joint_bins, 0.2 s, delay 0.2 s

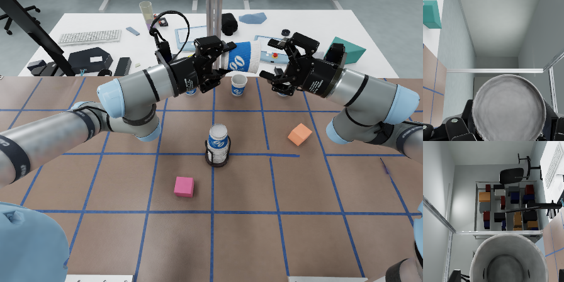R joints 75 -68 106 -222 -15 93, 619 -130 426, 50 87 0, -1 0 -100, 87. L joints -97 -116 -99 36 37 -90, 625 -46 425, 51 -86 0, 0 0 100, 62. Camera 201 0 734, 49 0 -87, 1 -100 0

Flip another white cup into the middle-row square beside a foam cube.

128 128 128 128 128 128 254 128 128 128 128 128 128 178
